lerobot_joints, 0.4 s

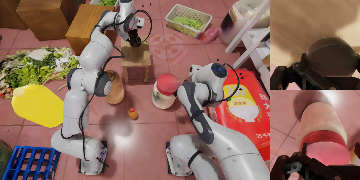R joints 2 -56 -3 -163 9 121 -41, 323 -267 316, 24 17 -96, -59 80 -1, 88. L joints -15 41 -8 -56 1 104 32, 726 15 310, 8 -13 -99, 81 58 -1, 87. Camera -83 -12 1107, 46 2 -89, 1 -100 -2
{"right_j1.pos": 1.8, "right_j2.pos": -55.6, "right_j3.pos": -2.7, "right_j4.pos": -163.1, "right_j5.pos": 9.0, "right_j6.pos": 120.8, "right_j7.pos": -41.0, "right_grip.pos": 100, "left_j1.pos": -15.2, "left_j2.pos": 41.0, "left_j3.pos": -8.4, "left_j4.pos": -55.9, "left_j5.pos": 0.9, "left_j6.pos": 104.1, "left_j7.pos": 31.8, "left_grip.pos": 99}

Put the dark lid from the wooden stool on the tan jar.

{"right_j1.pos": 1.8, "right_j2.pos": -55.6, "right_j3.pos": -2.7, "right_j4.pos": -163.1, "right_j5.pos": 9.0, "right_j6.pos": 120.8, "right_j7.pos": -41.0, "right_grip.pos": 100, "left_j1.pos": -14.7, "left_j2.pos": 23.1, "left_j3.pos": -5.8, "left_j4.pos": -80.4, "left_j5.pos": 0.4, "left_j6.pos": 109.2, "left_j7.pos": 12.6, "left_grip.pos": 53}
